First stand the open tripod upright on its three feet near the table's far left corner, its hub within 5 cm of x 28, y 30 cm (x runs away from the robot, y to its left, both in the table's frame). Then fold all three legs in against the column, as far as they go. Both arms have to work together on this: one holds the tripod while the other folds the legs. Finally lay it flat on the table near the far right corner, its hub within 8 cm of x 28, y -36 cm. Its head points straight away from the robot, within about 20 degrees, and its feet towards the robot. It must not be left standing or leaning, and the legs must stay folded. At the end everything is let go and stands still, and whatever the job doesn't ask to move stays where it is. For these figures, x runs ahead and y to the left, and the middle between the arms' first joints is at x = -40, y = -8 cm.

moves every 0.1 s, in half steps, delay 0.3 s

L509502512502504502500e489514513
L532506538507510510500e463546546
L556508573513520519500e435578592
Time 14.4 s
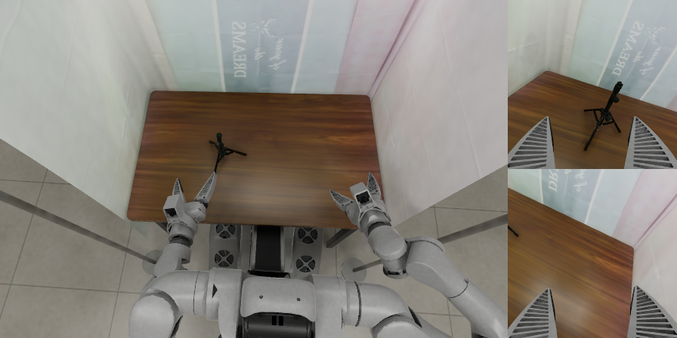C568 R578750340498567574589468532119e634712227 L454759348505539592595470507119e425712189

L564500601520526529500e417588629
L556490609522524537500e418574647
L538482600522518537500e432550638
L518480571516512527500e455524595
L504486534509506512500e480508543
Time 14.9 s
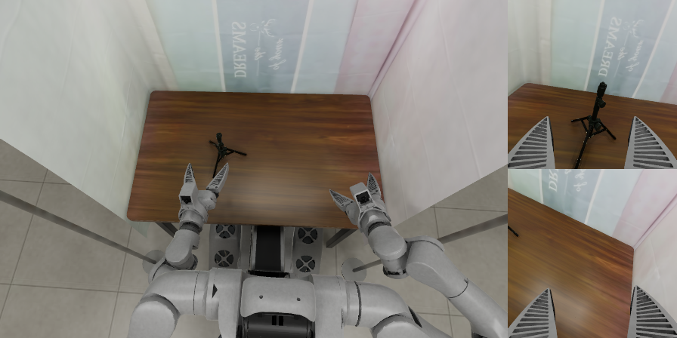C568 R578750340498567574589468532119e634712227 L465761363513532594598484492119e414724205

L501496510
hold
hold
hold
L503504524500500502460
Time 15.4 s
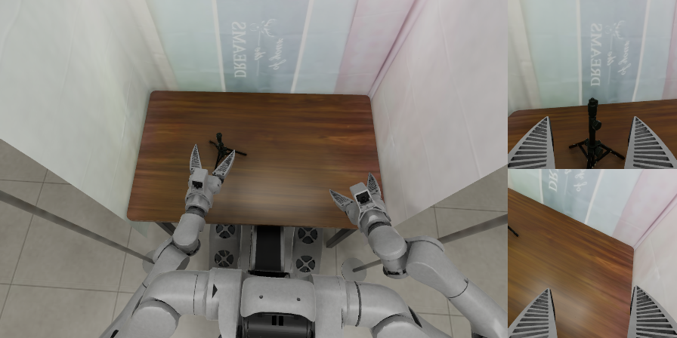C568 R578750340498567574589468532119e634712227 L468759374515526595599500484119e405730223

L508508544500500500460
L505508548500498500472
L502506540
L502504530
L501506524
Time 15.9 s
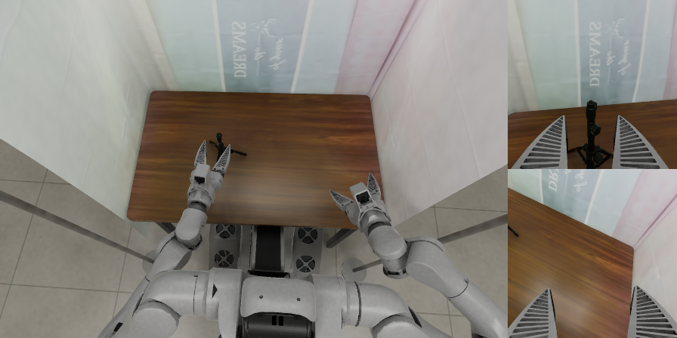C568 R578750340498567574589468532119e634712227 L470759378516526595599500484075e406733227

L501506520
L499506516
L499506512
L501508510
L503508510
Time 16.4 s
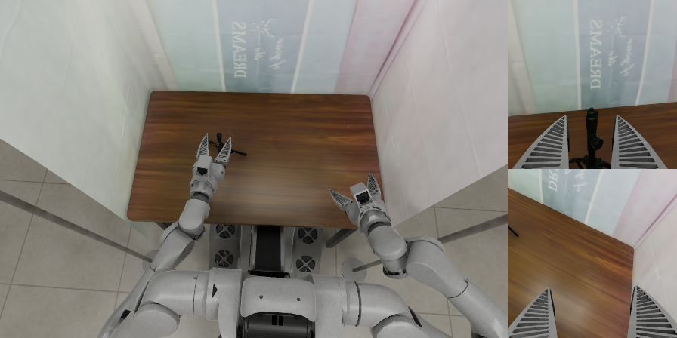C568 R578750340498567574589468532119e634712227 L471760386515525596599501484070e407737234

L503506510
L501506510
L500506504
L500504500
L500504500
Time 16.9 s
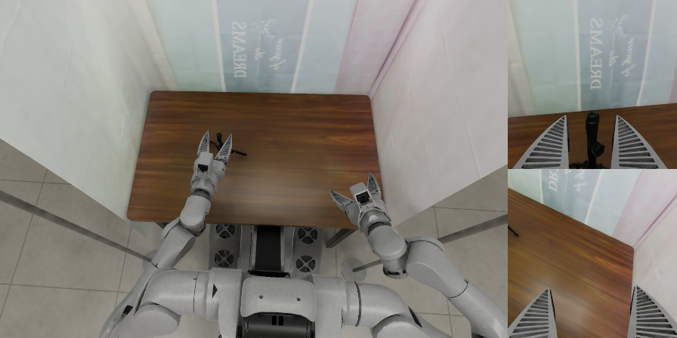C568 R578750340498567574589468532119e634712227 L471761389515525596599501484070e408739237

L498504500
L498504498
hold
L498502500500500500460
L500502500500500500460
L500502500500500500460
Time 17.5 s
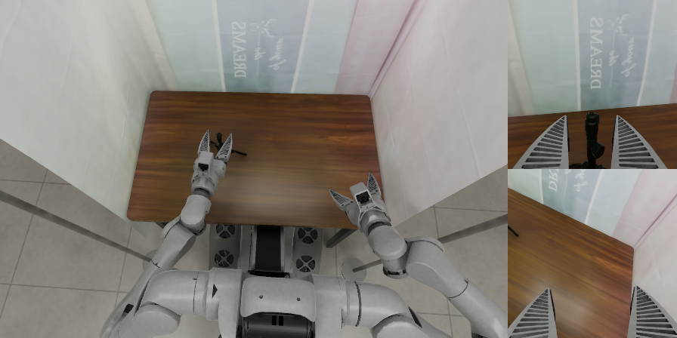C568 R578750340498567574589468532119e634712227 L471761389515526596599500484070e408739238

L500500500500500500475
L500500500500500500480
L500500500500500500481
L500500500500500500481
L498476502
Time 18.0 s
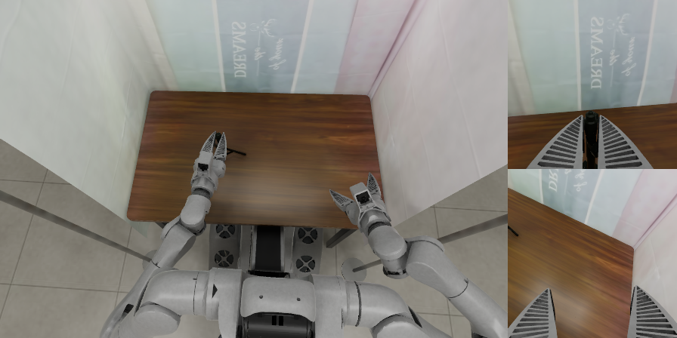C568 R578750340498567574589468532119e634712227 L471761389515526595599500485021e408739238

L496454504
L477452525
L460466544502498500490
L455476551
L474484534
L472490534500498500490
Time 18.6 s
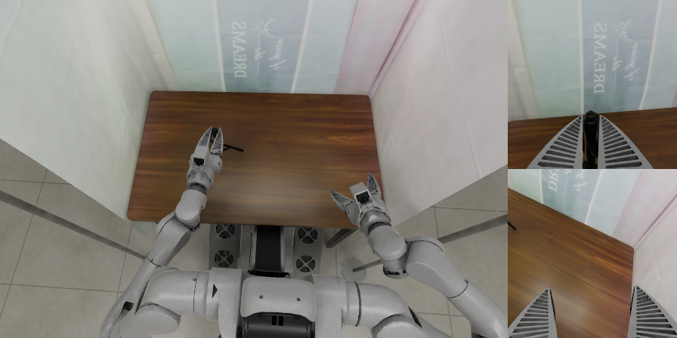C568 R578750340498567574589468532119e634712227 L467755392514526595599500485021e407739240

L460496544500496500490
L449494555
L468494538
L466492538502498500490
L459492546
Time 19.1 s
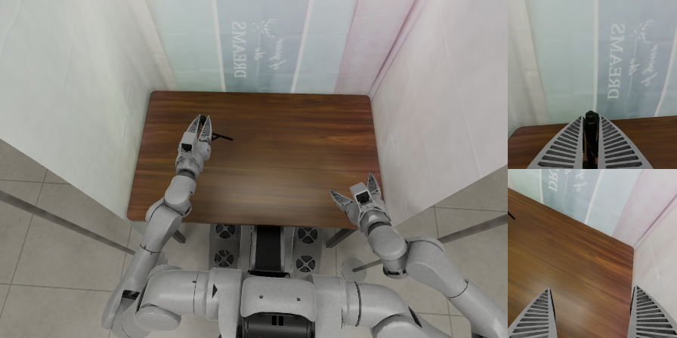C568 R578750340498567574589468532119e634712227 L456754403511527596599500488021e406739246

L449488555502496500490
L466488538
L468488538
L459492548502498500490
L447488557
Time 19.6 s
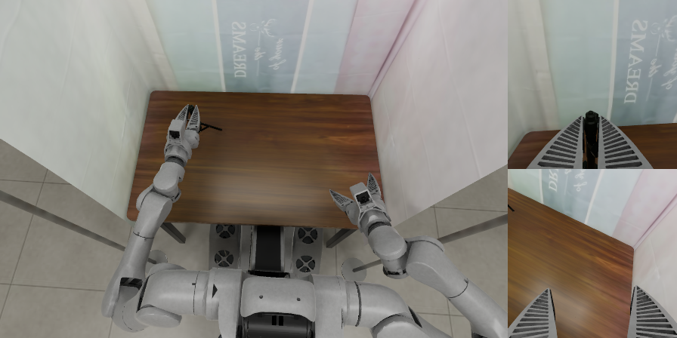C568 R578750340498567574589468532119e634712227 L446754413509527596600500491021e405739253

L466486538502498500490
L468494536502496500490
L466504540
L464502540
L468496534502498502490
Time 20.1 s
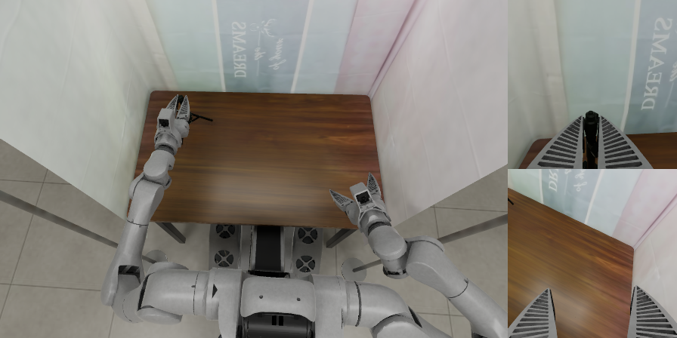C568 R578750340498567574589468532119e634712227 L436754423507527596600500493021e404738260

L477496525
L489502517
L494506508
L498508504
L498508504
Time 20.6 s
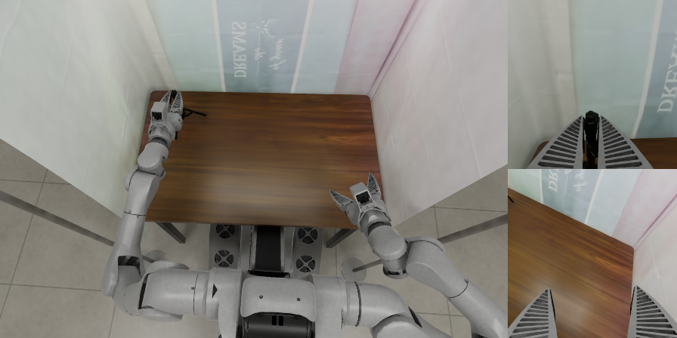C568 R578750340498567574589468532119e634712227 L429757430505527596600500495021e404737265

L500508504
L500506502
L500506502
L500506502
L500504502
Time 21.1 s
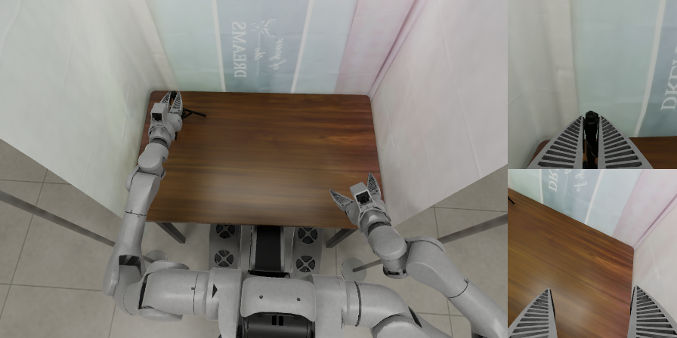C568 R578750340498567574589468532119e634712227 L428760431505527596600500495021e404737265

hold
hold
hold
hold
hold
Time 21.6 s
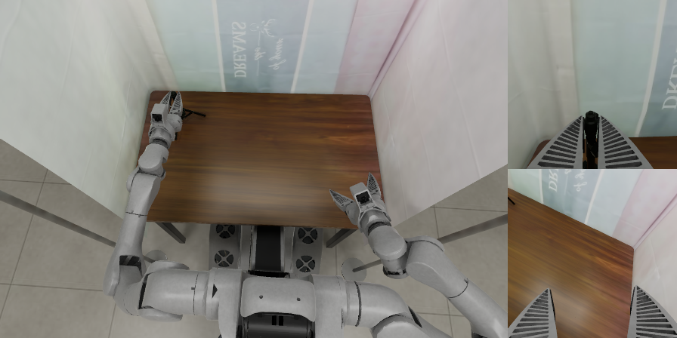C568 R578750340498567574589468532119e634712227 L428761431505526596600500495021e404737265

hold
L500500500500500500540
L500500500500500500540
L500500500500500500538
L500500500500500500512
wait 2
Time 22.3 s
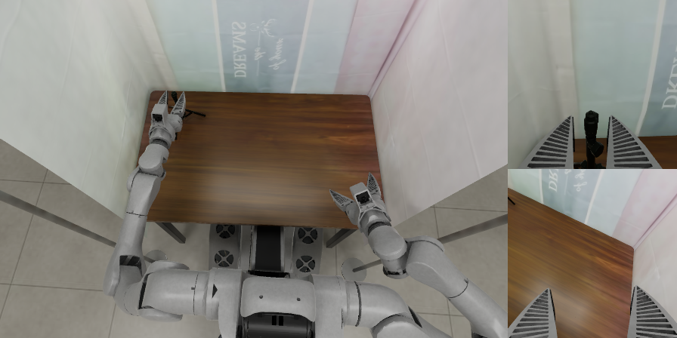C568 R578750340498567574589468532119e634712227 L428761431505526596600500494057e404737265

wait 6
R502500504e500502500
R505498514502504504500e498508500
R512498527504508508500e494516498
R518494543509510512500e490524499
R525494557511514513500e486532499
R532494564511516515500e484536505
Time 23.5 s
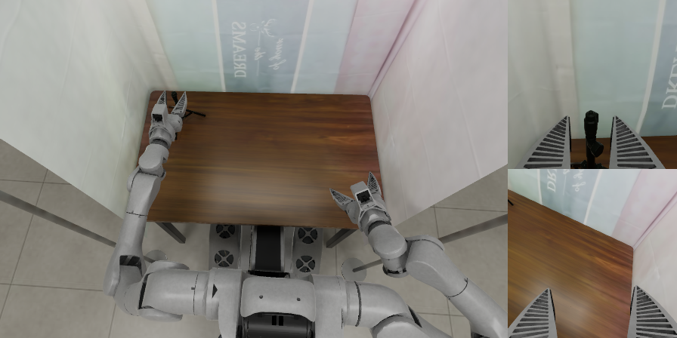C568 R579751342498567574590469530119e634713227 L428761431505526596600500494064e404737265

R538492576515518517500e480542507
R539498582515518519500e474548507
R539502586515518519500e473552516
R539504592517518517500e469554518
R533508592519516517500e463558520
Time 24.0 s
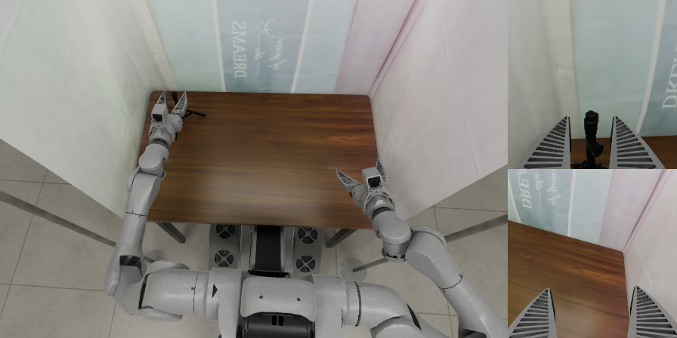C568 R586751357500560580596478516119e629722227 L428761431505526596600500494064e404737265

R525512593519514515500e459558522
R511518592519510513500e458556530
R493518595521506511500e454554535
R473520592519502509500e452552541
R451516591518496505500e453548547
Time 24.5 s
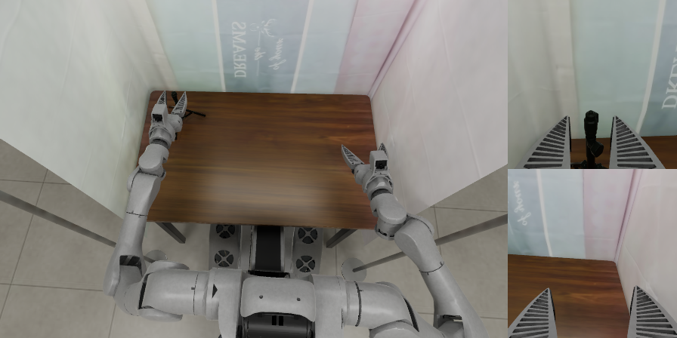C568 R593757379504549587600491501119e620736232 L428761431505526596600500494064e404737265

R429510588520492501500e451544551
R406504581520488499500e451538551
R384496575520482495500e453534553
R366488566522478493500e455528553
R351482555522474491500e457522553
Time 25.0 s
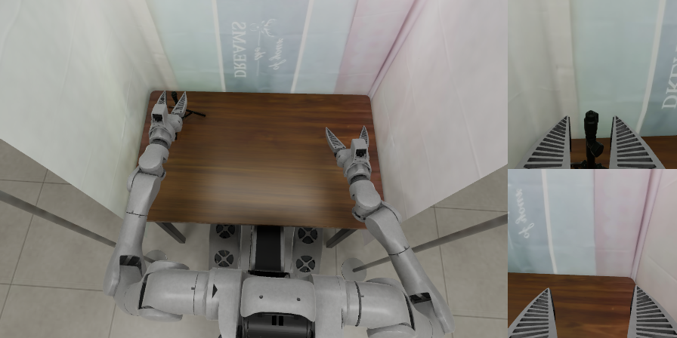C568 R583765398500537593600494502119e609747241 L428761431505526596600500494064e404737265

R342476543521472489500e459518550
R339472529521472487500e463514548
R343472515521472487500e466510544
R350472505521472487500e470506540
R362474496519474487500e476504537
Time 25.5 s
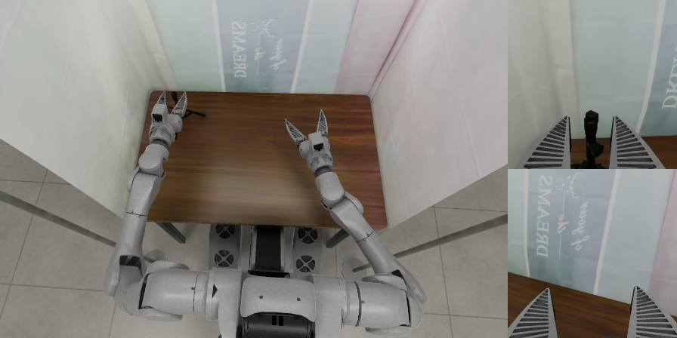C568 R542765412480520596595482524119e597754254 L428761431505526596600500494064e404737265

R379478489515476487500e480502531
R403480487513480489500e483502525
R429486488510486493500e489500519
R458490492506492498500e495500512
R484492499e496500506
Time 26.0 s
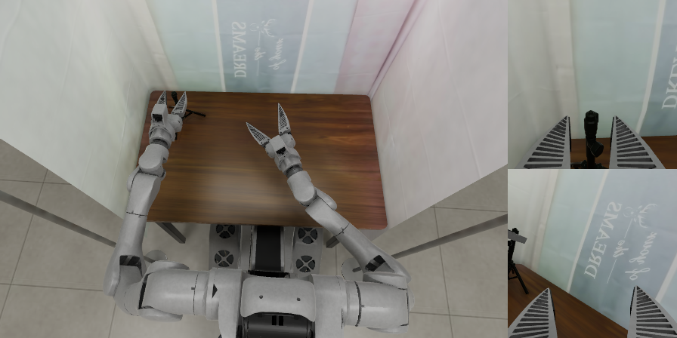C568 R509762411461510592585466540119e591756262 L428761431505526596600500494064e404737265

R494496500
R496498500
hold
hold
hold
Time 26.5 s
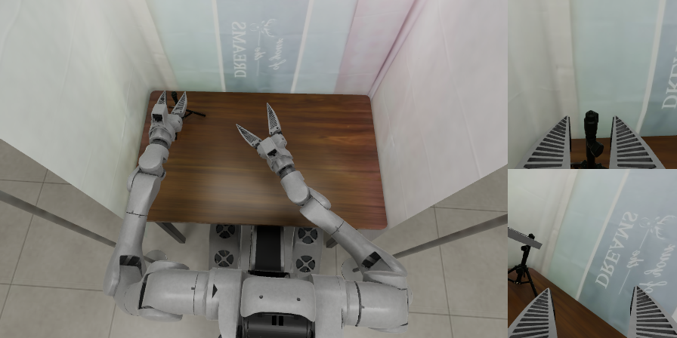C568 R499760409456507589582462544119e589756264 L428761431505526596600500494064e404737265

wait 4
L500500500500500500460
L500500500500500500460
L500500500500500500460
L500500500500500500479
L500500500500500500481
L500500500500500500481
L500500500500500500481
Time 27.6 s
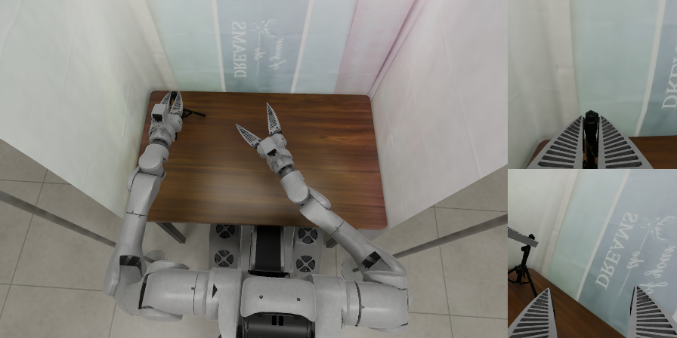C568 R499760409456507589582462544119e589756264 L428761431505526596600500494021e404737265

L508480500
L518460499
L544438503500504492490
L568426506497508484490
L577446512495512478490
L575468514495514476490
L551484511495512482490
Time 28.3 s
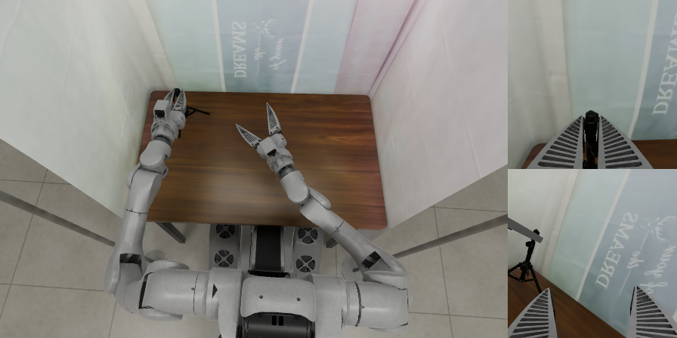C568 R499760409455507589582462544119e589756264 L434754431508528596600496492021e405737267

L553492513495512480490
L565498514493514474490
L551496511495510480490
L549494511495512480490
L567498512491516474490
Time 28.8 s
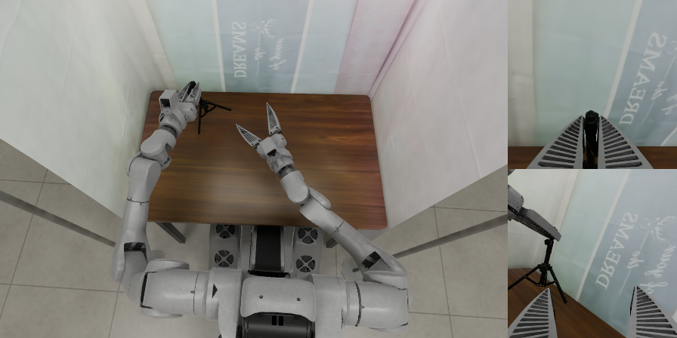C568 R499760409455507589582462544119e589756264 L450750434524530592596477482021e407738274

L549496509493510482490
L551492511495510482490
L567496512493516474490
L551494509495512480490
L548488503495510482490
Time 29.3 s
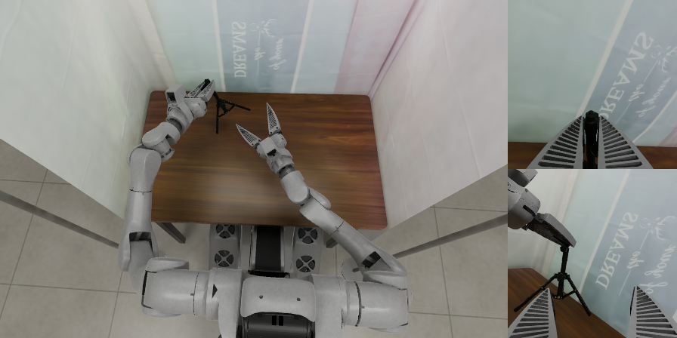C568 R499760409455507589582462544119e589756264 L462750436537531588589462476021e410739281

L568486496493514476490
L556488497495512480490
L537478480497506488490
L532470464498504492490
L530474460500504494490
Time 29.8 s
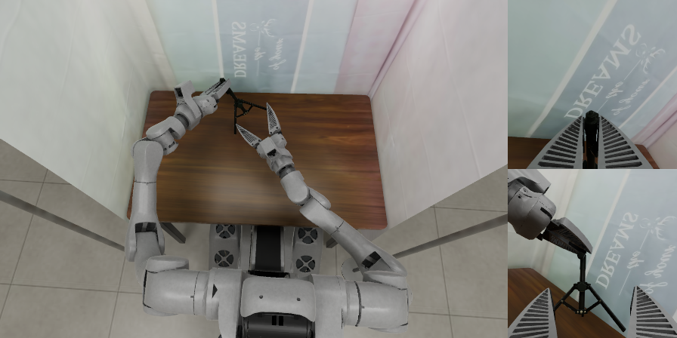C568 R499760409455507589582462544119e589756264 L477750437553527580576443469021e414739287

L524482465500504496490
L515490477
L509482477
L506472472
L507474474
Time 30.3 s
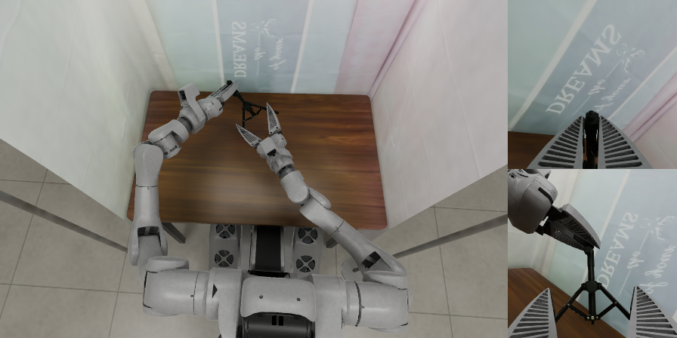C568 R499760409455507589582462544119e589756264 L484745430557525578572439467021e416742284

L507482480
L505490488
L504496494
L502498498
L502496498
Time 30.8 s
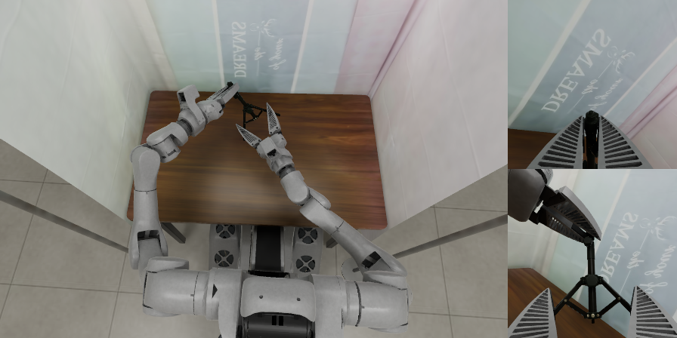C568 R499760409455507589582462544119e589756264 L485740425557525578572439467021e416743282

L502496498
L502496498
hold
hold
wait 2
R498502504500500500495
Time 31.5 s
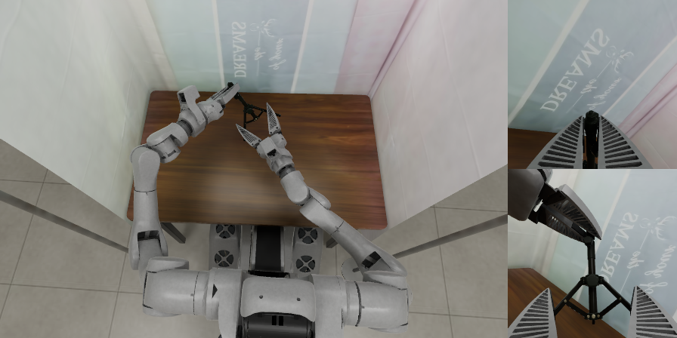C568 R499760409455507589582462544119e589756264 L485740425557525578572438467021e416743282

R498504506500500500495
R496502506500500500492
R496502506500500498492
R498504506500500498492
R500506506500500500492
R498508506500500500492
R498508506498500500492
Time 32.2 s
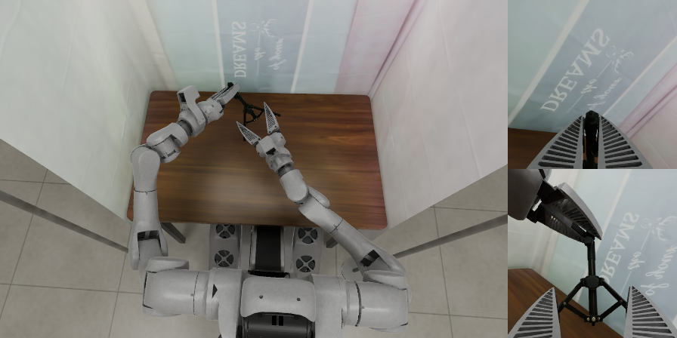C568 R498760410455507589581462544105e588756265 L485740425557525578572438467021e416743282

R500508504498500498492
R500508504498500498492
R500510504498500498492
R500512504498500500492
R500512504498500500492
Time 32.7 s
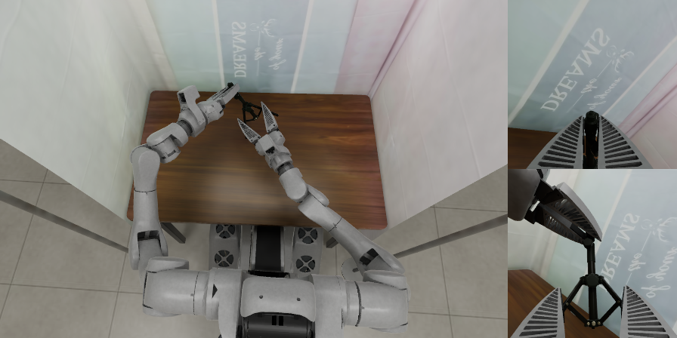C568 R498759412455506589581462544090e588756266 L485740425557525578572439467021e416743282

R500512504498500498492
R500512504496502498492
R500512504496502498492
R500512504498500498492
R500512504498500498492
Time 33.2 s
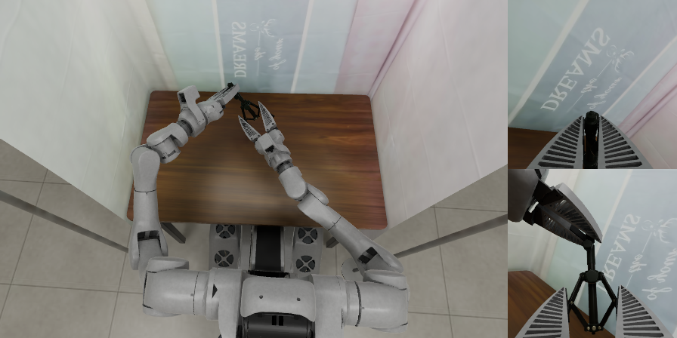C568 R497759413455506589581462544074e587756267 L485740425557525578572439467021e416743282

R500512502498500498492
R500510500498500500492
R502510498498500500492
R500508498498500500492
R500506498498500500492
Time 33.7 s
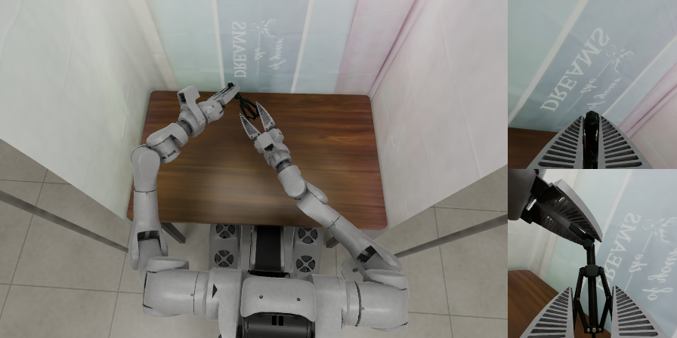C568 R497759414455506589581461544058e587756268 L485740425557525578572438467021e416743282

R500506498498500500492
R500504498498500500492
R500504498498500500492
R500504498500500500492
R500502500500500500495
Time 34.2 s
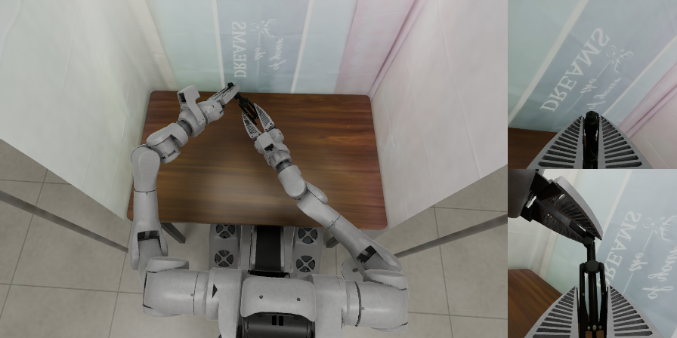C568 R497760414455507589581461544042e586756268 L485740425557525578572438467021e416743282

R500502500500500500495
R500502498500500500506 L500500500500500498531
L500500500500500498531
L500500500500500500526
L500506500
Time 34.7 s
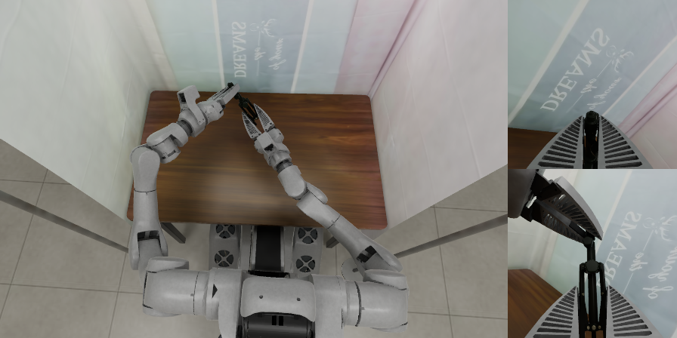C568 R497760414455507589581461544041e586756268 L485740425557525578572438467022e416743282

L500506500
L500506500
L500506500
L485488481
L470470462
L465458446
L463458440
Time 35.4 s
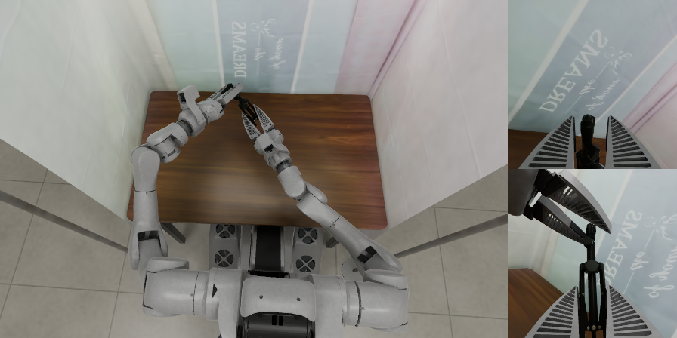C568 R497761413455507589581462544041e586756268 L485738424557524578571438467049e416743281

L480478463e469482476
L497500488e475484489
L496504498
hold
hold
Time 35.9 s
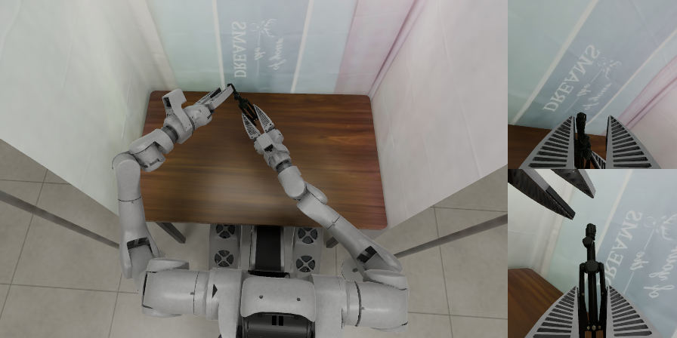C568 R497761413455507589581462544041e587756268 L477730414558524578571438467049e411742275

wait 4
R517502509496504500500e498500500
R564510530490516505500e498500500
R623522551480532509500e500500498
R673538552471542512500e500502496
R700554537463546514500e502502492
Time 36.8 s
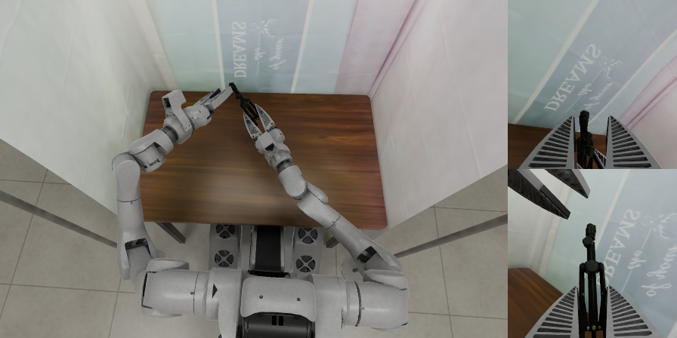C568 R498761414456508589581462544041e586756268 L477730414557525578571438467049e410741274

R711572508459548514500e503502490
R703580474457544512500e505502488
R683580446457536510500e507500486
R656574423458530508500e509500485
R625564413464522506500e509500485
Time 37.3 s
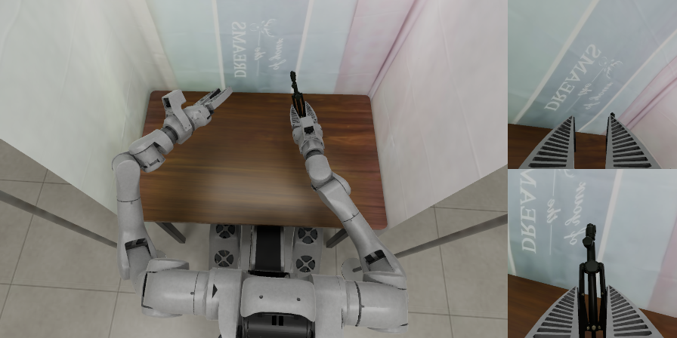C568 R549772424492533594597483514041e587756267 L477730414557525578571438467049e410741274

R596548418470514504500e509500485
R566534432478510503500e507500490
R536518456486506501500e504500494
R511510479494500500500e500500498
R502504494
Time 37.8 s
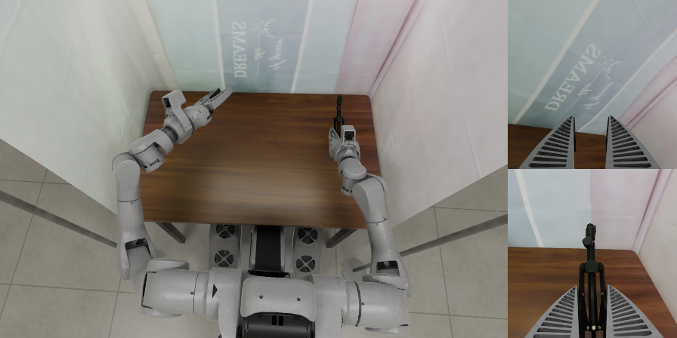C568 R585786407509560580599491495041e590756264 L477730414557525578571438467049e410741274

hold
hold
hold
hold
hold
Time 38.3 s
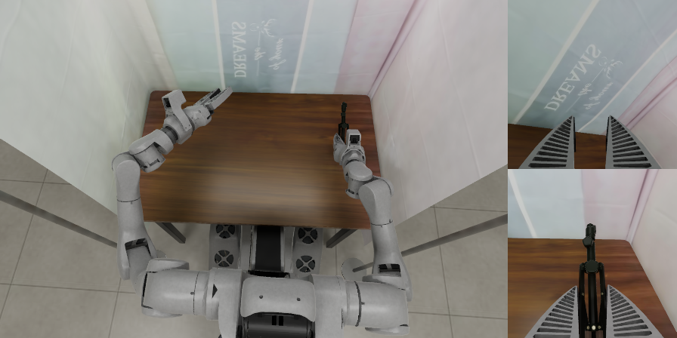C568 R588788403510563577599491495041e590756263 L477730414557525578571438467049e410741274

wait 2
R500508502
R500516504
R498522504
R494522504
R496518504e518494499
R496514504e522494499
R502512506
R500512506
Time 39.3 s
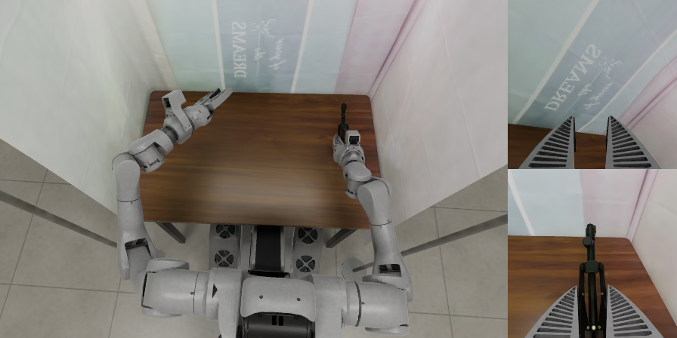C568 R588791404510563577599491495041e591756262 L477730414557525578571438467049e410741274

R498512508
R496510508
R496506508
R496506508
R496504508
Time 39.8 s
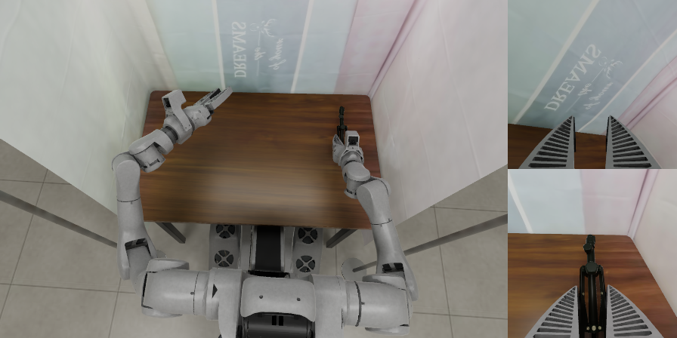C568 R589794404510563577599491494041e594755262 L477730414557525578571438467049e410741274

R496504508
R496504508e510496507
R496502506e510496505
R500502506
R498502506
